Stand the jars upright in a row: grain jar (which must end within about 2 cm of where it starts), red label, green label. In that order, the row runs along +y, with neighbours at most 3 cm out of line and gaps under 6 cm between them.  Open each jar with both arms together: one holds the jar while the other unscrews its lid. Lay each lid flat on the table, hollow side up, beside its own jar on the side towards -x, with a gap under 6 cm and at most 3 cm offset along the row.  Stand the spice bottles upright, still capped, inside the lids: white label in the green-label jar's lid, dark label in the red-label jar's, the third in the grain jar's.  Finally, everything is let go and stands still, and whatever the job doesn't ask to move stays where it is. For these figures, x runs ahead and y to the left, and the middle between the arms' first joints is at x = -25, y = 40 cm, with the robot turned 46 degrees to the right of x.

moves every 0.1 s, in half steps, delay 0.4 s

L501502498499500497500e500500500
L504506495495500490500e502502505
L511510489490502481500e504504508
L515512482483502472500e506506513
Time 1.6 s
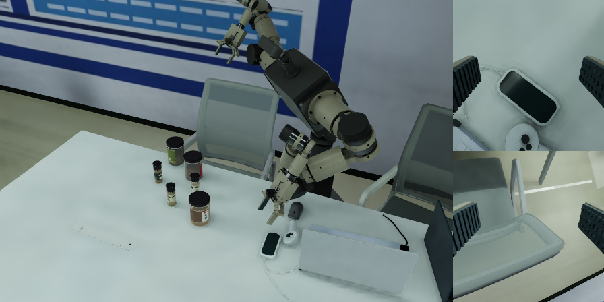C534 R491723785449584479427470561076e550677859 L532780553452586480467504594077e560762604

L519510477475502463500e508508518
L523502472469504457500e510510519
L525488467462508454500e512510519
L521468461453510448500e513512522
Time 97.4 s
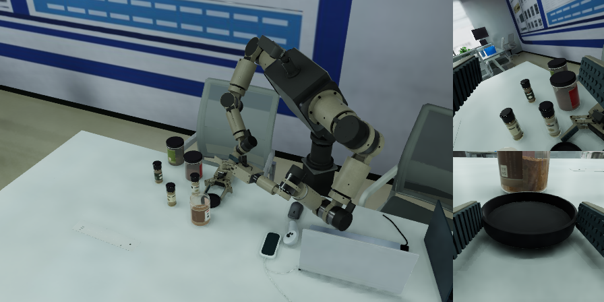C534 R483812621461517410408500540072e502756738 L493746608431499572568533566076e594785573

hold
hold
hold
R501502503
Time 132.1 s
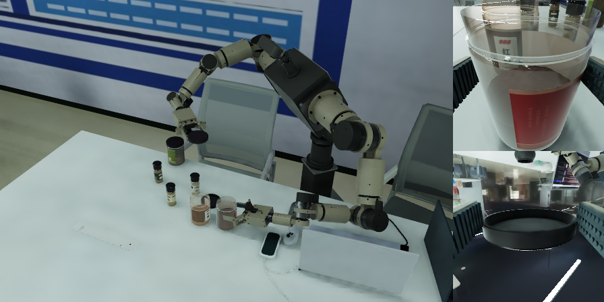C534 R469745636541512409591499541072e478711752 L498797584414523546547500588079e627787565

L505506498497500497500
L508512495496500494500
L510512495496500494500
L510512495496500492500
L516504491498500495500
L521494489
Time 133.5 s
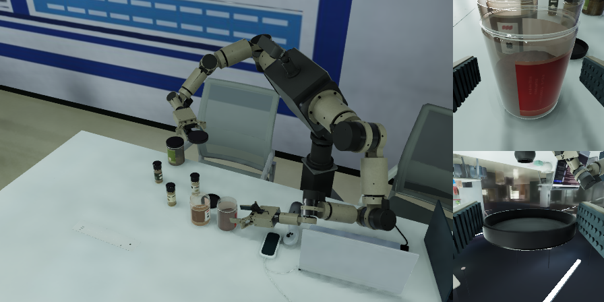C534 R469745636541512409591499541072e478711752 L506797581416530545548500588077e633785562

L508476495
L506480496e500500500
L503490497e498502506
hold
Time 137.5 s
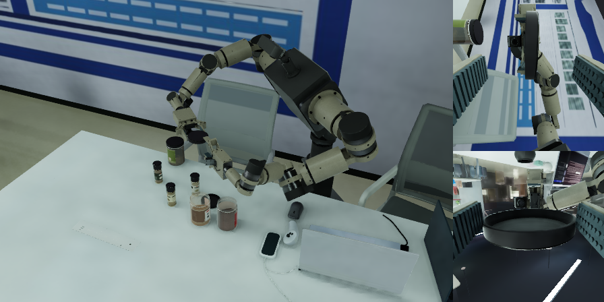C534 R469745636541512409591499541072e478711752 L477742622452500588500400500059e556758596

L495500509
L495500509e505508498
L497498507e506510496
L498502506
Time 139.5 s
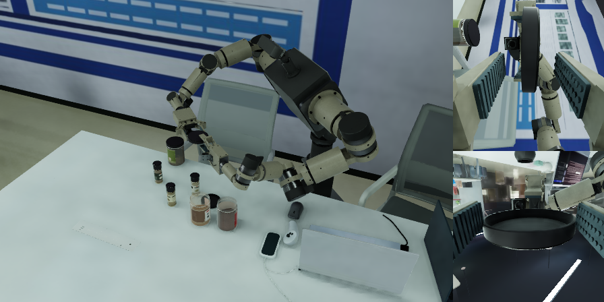C534 R469745636541512409591499541072e478711752 L473742628452500588500400500042e558759597

L500500500500500500460
L500500500500500500460
L500500500500500500471
L500500500500500500489
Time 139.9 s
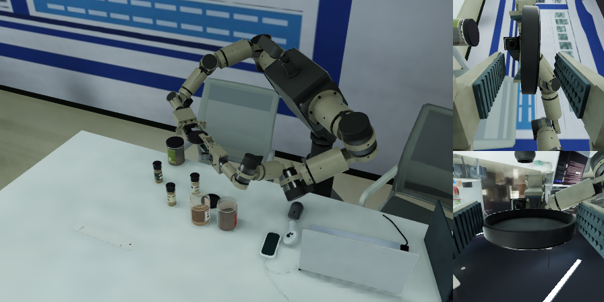C534 R469745636541512409591499541072e478711752 L473742629452500588500400500042e558759597

L500500500500500500489
L500500500500500500489
hold
hold
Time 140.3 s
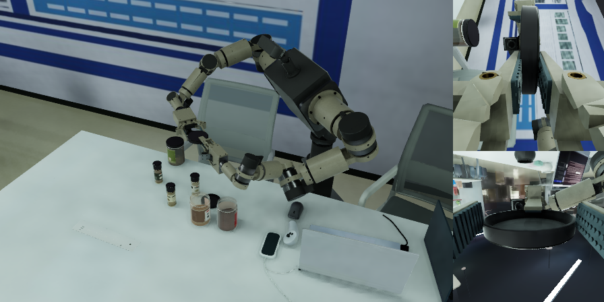C534 R469745636541512409591499541071e478711752 L473741629452500588500400500012e557759597

hold
hold
R500500500498500499514
R500500500498500499505
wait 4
R498500506
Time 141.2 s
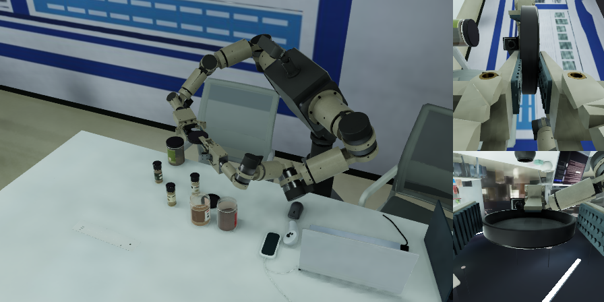C534 R469745636541511409591499541074e478712752 L473741629452500588500400500012e557759597

R495500513499498502500
R492500516
R492500516
R498498510507506486500 L500500500493500514490
R504496506513510471500 L500500500485500529490
R508492507514510469500 L500502500484500530490
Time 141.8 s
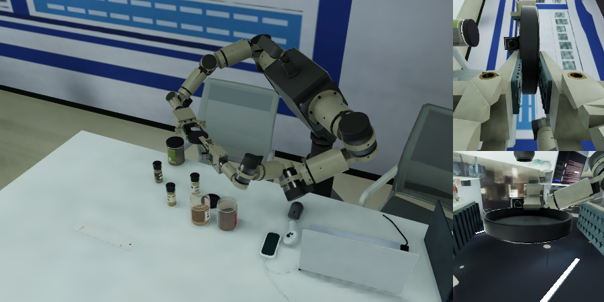C534 R468745638541511410591500542074e477711753 L473742629452500588500400500012e558759597

R506494507514512467500 L500502500482500532490
R506492507514512467500 L500500500482500532490
R506492507512510468500 L500500500484500530490
R502496505507506481500 L500500500491500518490
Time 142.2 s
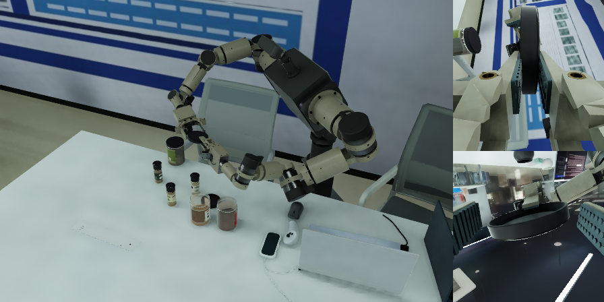C534 R469744640538512408592480535074e476706757 L473742629452500588517402509012e558760597

R503498503506506483500 L501500498490500515490
R505496504509508476500 L500500500487500523490e505508487
R503496503508506479500 L498500499491500518490e506510489
R503496503507506481500 L501502498490500515490
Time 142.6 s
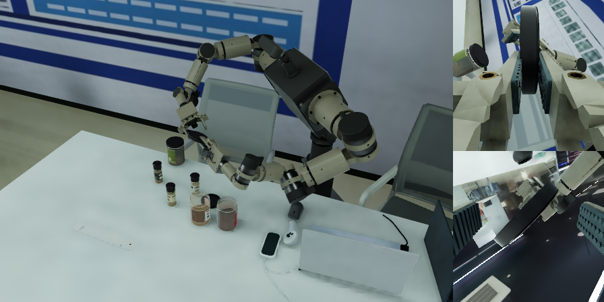C534 R470743641534512407588459526074e475700761 L473742629452500588536409519012e559761596

R503496503508508479500 L500500500489500519490
R503496503505506481500 L500500500490500520490
R503496503502504488500 L500500500493500512490
R501498503504504489500 L500500500494500511490
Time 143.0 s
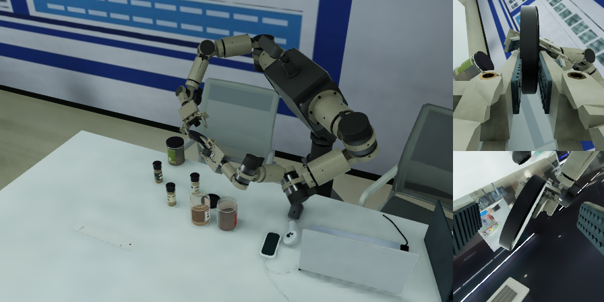C534 R471742642531513406580443518074e475697763 L473742629452500588550418527012e559762594

R501498503506504485500 L500500500493500514490
R503498503504506484500 L500500500493500514490
R503496503503506486500 L500500500493500512490
R501496503504504489500 L500500500494500511490
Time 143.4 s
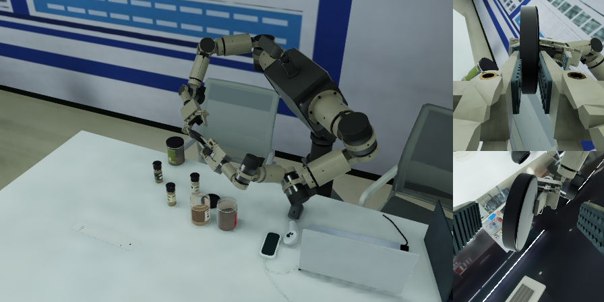C534 R471742643528513405573433513074e475695764 L473742629452500588559426532012e560763593

R502498501504504489500 L501500498494500511490
R504498501503504486500 L499500497493500512490
R503496503504504484500 L498500499493500514490
R501496503504504484500 L500500500493500514490
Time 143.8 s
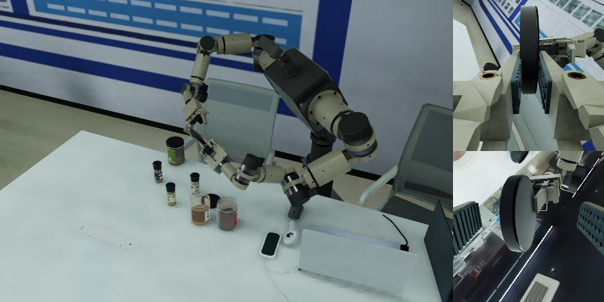C534 R472741643526513404567426508074e475693765 L473742629452500588566433535012e560763593

R501498503502504488500 L500500500494500511490
R501498503506508479500 L500500500489500519490
R501498503508512467500 L500500500484500530490
R502498501508512467500 L500500500484500530490
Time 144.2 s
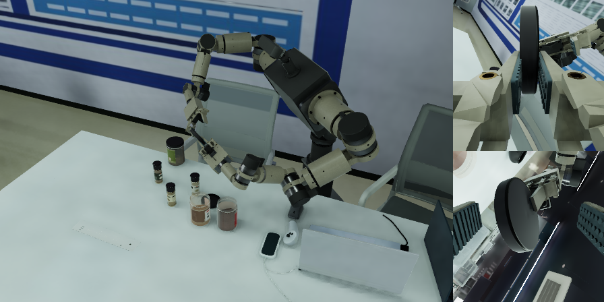C534 R472741644524513404558419504074e475691766 L473742629452500588572442539012e560763592

R500498500509510465500 L500500500482498532490
R500498500507510464500 L500500500482498532490
R500500500506512466500 L500500500484500530490
R500500500506512466500 L500500500484500532490
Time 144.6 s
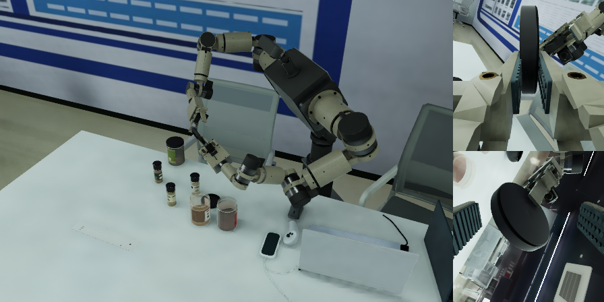C534 R472741644519513403538408495074e475689768 L473742629453500588582463544012e561764591

R500498500504512465500 L500500500482500532490
R500498500505512463500 L501500498483500530490
R500500500505512463500 L501500498483500530490
R500500500504512465500 L500500500482500532490
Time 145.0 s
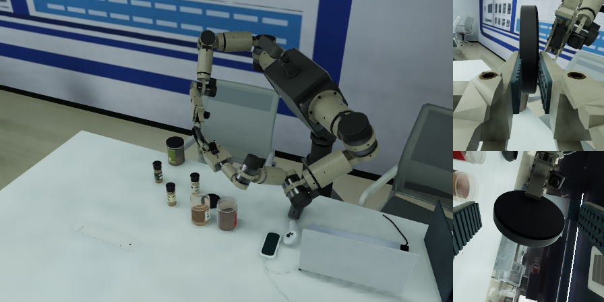C534 R472741644515514402511401487074e476688769 L473742629452500588587492548012e561765590

R500500500504512465500 L500500500484500532490
R500498500503512465500 L500500500484500532490
R500498500503512465500 L500500500482500532490
R500500500503512465500 L500500500482500532490
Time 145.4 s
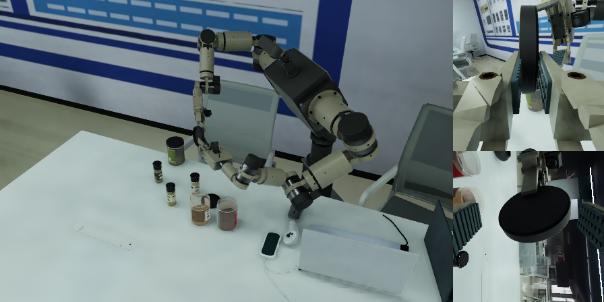C534 R472741644510514402485402484074e475687770 L473742629452500588587516547012e562765589

R500500500501512464500 L498500499483500530490
R500500500501512464500 L500500500484500530490
R500500500501512464500 L500500500484500532490
R500500500501512464500 L500502500482500532490
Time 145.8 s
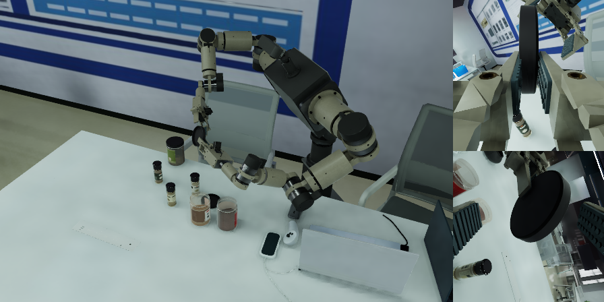C534 R472741644504515401457411485074e475687771 L473742629452500588579544543012e562766588

R497500501501512464500 L500500500482500532490
R500500500498512465500 L501500498482500532490
R500500500498512465500 L501500498484500530490
R500500500499512463500 L500500500484500530490
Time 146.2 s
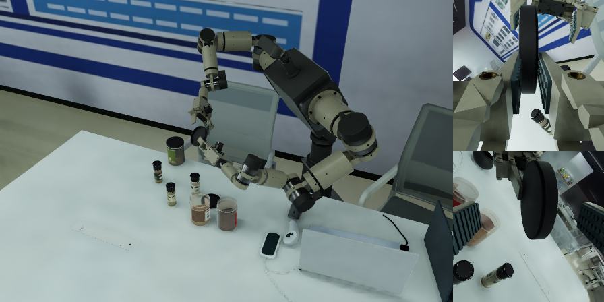C534 R472741644498515401430429490074e475687771 L473742629452500588563570534012e563767586

R500498500498512465500 L500500500482500532490
R500500500498512465500 L500500500482500532490
R500500500498512465500 L500500500484500530490
R500500500496512464500 L500500500484500532490
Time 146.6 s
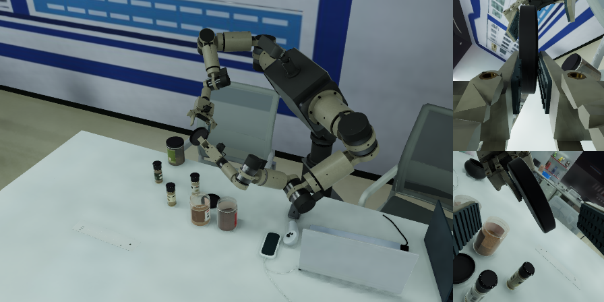C534 R472741644494515401414448497074e475688772 L473742629452500588546585525012e563767585

R501500498496512464500 L498500499482500532490
R501500498496512464500 L498500499483500530490
R500500500494512464500 L500500500482500532490
R502500501496506482500e503496493 L500500500491500518490
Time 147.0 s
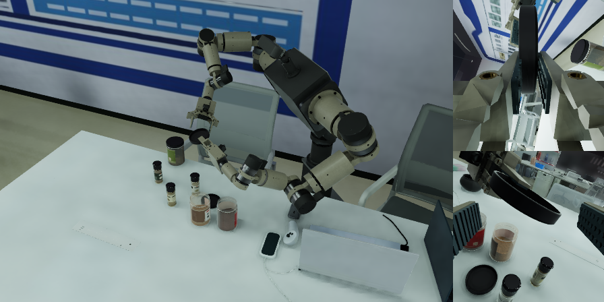C534 R472741644489516402404474507074e474688772 L473742629452500588523596513012e564767584

Re507488492
hold
hold
hold
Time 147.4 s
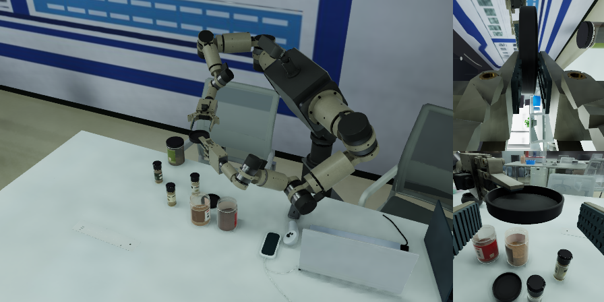C534 R472741644484516403401500516074e474690772 L473742629452500588501600500012e564767583

R498500493
R499500487
R500500487
R500500487
R500500489
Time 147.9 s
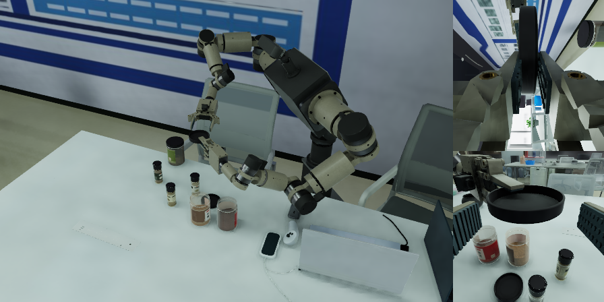C534 R472740643484516403401500516074e475689770 L473742629452500588500600500012e564767583

R500500489e507492486
R499500491e508490484
R501500492
R501500492
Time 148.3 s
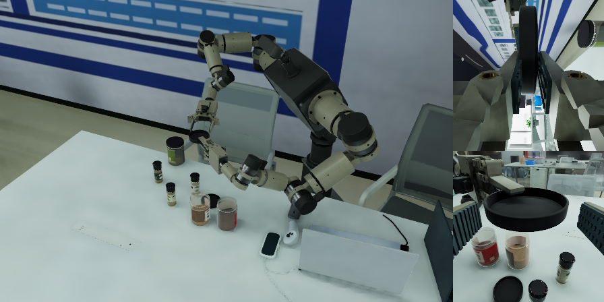C534 R472740641484516403401500516074e475688768 L473742629452500588500600500012e564767583

R500500494
R500500496
R500502496
R500502494
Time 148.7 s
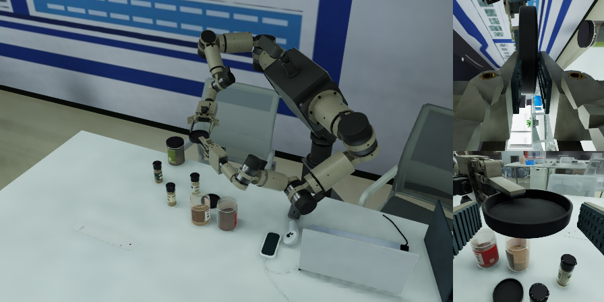C534 R472740639484516403401500516074e476688766 L473742629452500588500600500012e564767583

R502500494
R501500496
R500500496
R500500496
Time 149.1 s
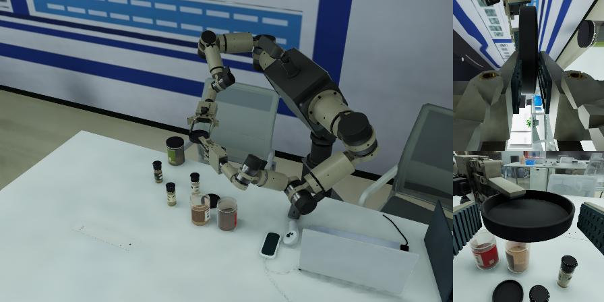C534 R472741638484516403401500516074e477688764 L473742629452500588500600500012e564767583

R500500496
R500500496
R500500496
R500500496e505494491
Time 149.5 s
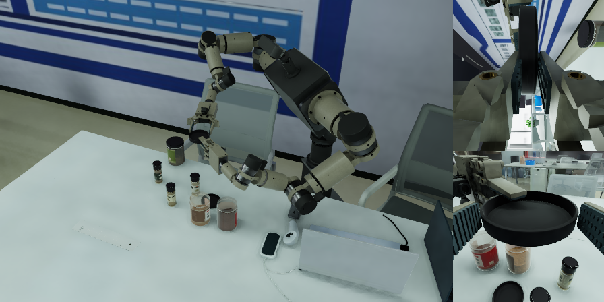C534 R472740637484516403401500516075e477688764 L473742629452500588500600500012e564767583

R500500496e505494491
hold
hold
R503500499500500500460
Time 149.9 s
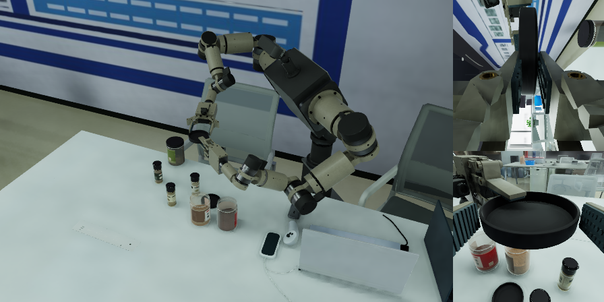C534 R471740636484516403401500516077e477688763 L473742629452500588500600500012e564767583

R503500499500500500460
R503500499502500501460
R503500499500500500460
R503500499500500500460
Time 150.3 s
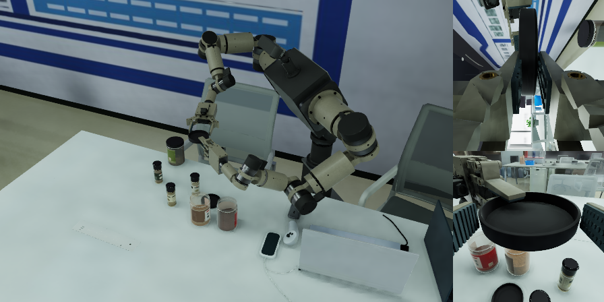C534 R471740636484516403401500516076e478687762 L473742629452500588500600500012e564767583

hold
hold
hold
hold
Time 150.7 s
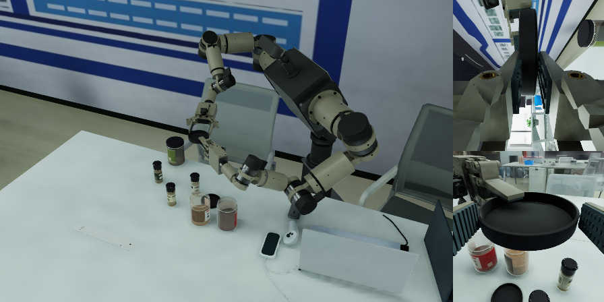C534 R471740636483516403401500517075e478687762 L473742628452500588500600500012e564767583

R502500501500498500514
hold
hold
hold
hold
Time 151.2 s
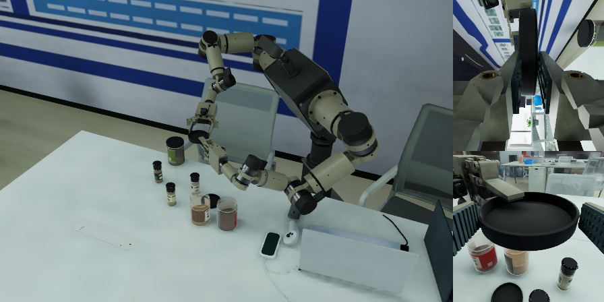C534 R471740636483517403401500517075e478687762 L473742629452500588500600500012e564767583

hold
R502500501
R503500503
R502500505
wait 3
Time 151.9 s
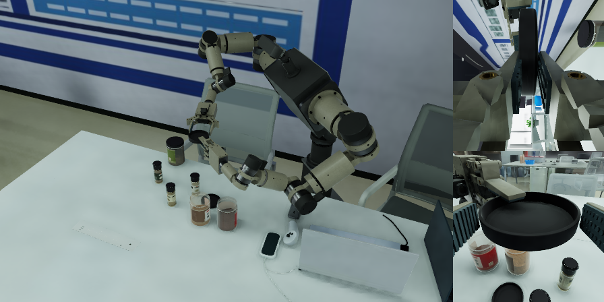C534 R471740636484516403401500516077e478687762 L473742629452500588500600500012e564767583

R500500500500500500460
R500500500500500500460
R500500500500500500460
R500500500500500500460
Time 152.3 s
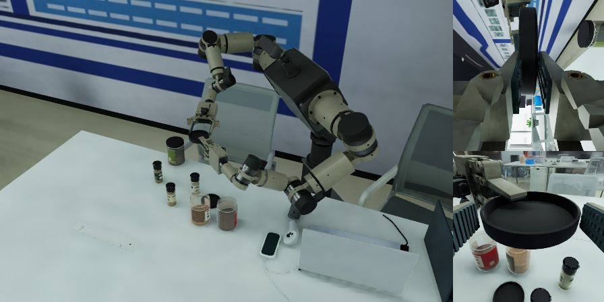C534 R472740636484517403401500516077e478687762 L473742629452500588500600500012e564767583

R503500499500500500460
hold
hold
hold
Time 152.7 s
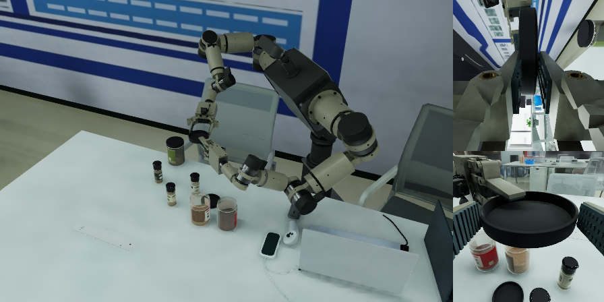C534 R471740636484517403401500516074e478687762 L473742629452500588500600500012e564767583

hold
L502500501500500500529
L502500501500500500529
R500500500500500500460 L500500500500500500523
R500500500500500500460 L500500500500500500505
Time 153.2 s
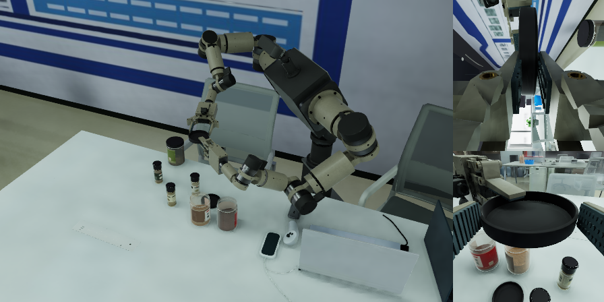C534 R471740636484517403401500517074e478687762 L473742629452500588500600500012e564768583

R500500500500500500462
R500500500500500500474
R500500500500500500491
hold
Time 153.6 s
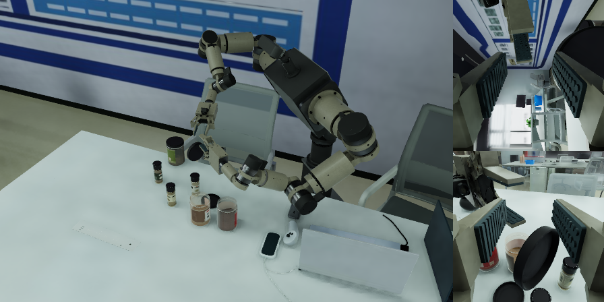C534 R472741636484517403401500516033e478687762 L473742629452500588500600500040e564768583

hold
hold
hold
hold
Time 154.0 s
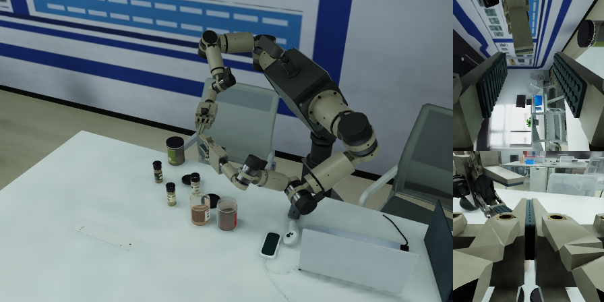C534 R472741636484517403401500516000e478687762 L473742629452500588500600500040e564768583

hold
hold
hold
hold
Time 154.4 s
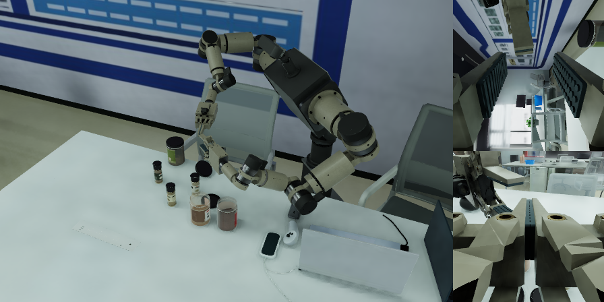C534 R472741636484517403401500516000e478687762 L473742629452500588500600500040e564768583

hold
hold
hold
hold
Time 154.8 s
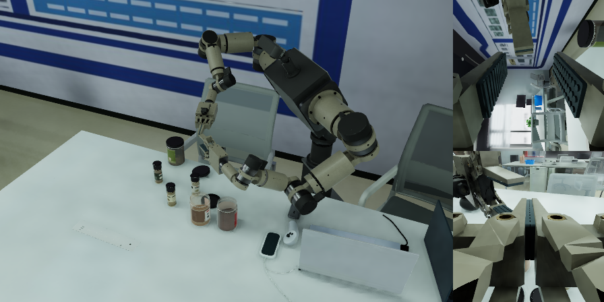C534 R472741636484517403401500516000e478687762 L473742629452500588500600500040e564768583

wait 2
R500500500500500500540
R500500500500500500540
R500500500500500500540
R500500500500500500540
R500500500500500500535
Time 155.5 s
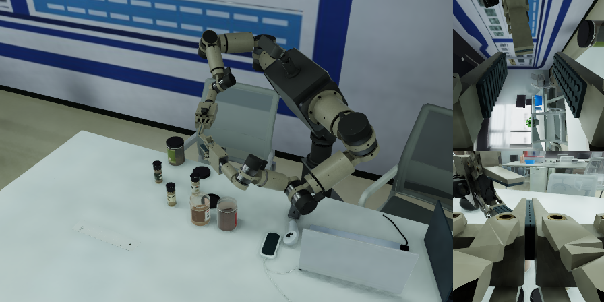C534 R472741636484517403401500516004e478687762 L473742629452500588500600500040e564768583

R500500500500500500523
R500500500500500500509
hold
hold
